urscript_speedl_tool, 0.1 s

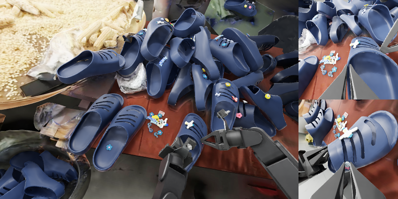R 290 559 172, -66 74 11, 73 60 32, 12. L 185 570 173, 32 43 85, 89 18 -42, 6. Camera 645, 11 85 52, 99 -12 0

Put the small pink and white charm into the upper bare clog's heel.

speedl(in_tool([0.023, -0.062, -0.072, -0.01, 0.00, 0.05]), a=5) # right
rq_move(255) # right
speedl(in_tool([-0.019, 0.003, -0.001, -0.04, -0.07, -0.02]), a=5) # left
rq_move(255) # left
